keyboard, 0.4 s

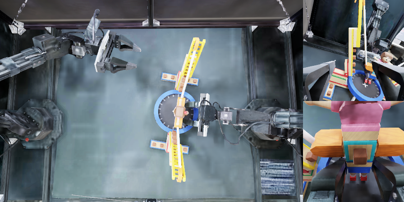R 94 743 40, -91 40 10, 11 -1 99, 30. L -57 618 210, 98 1 -17, -16 -39 -91, 61. Camera 853, -1 99 11, 100 1 0

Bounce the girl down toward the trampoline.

R> d1 f10 x3
